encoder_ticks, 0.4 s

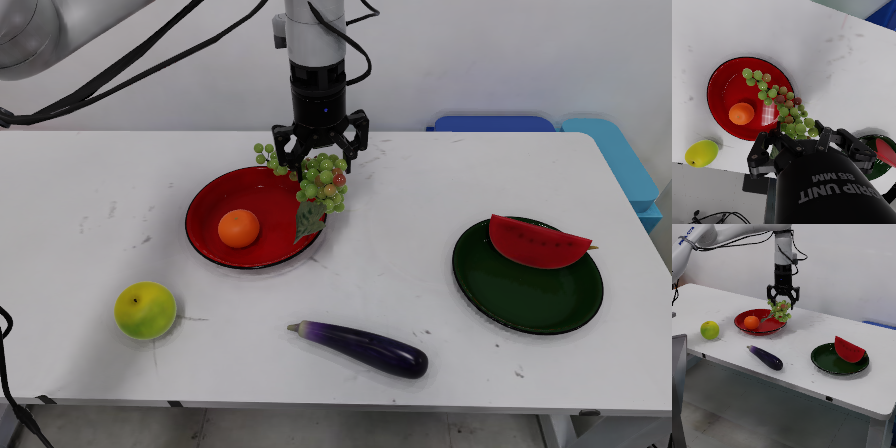R joints 38 73 159 -52 -59 -100 74, 604 84 122, 0 -1 -100, 67 -75 1, 71. Camera 134 -190 611, 58 31 -75, 46 -89 -2
2476,2881,3860,1458,1376,906,2895,71

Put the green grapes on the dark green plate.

2478,2929,3864,1476,1393,909,2727,60
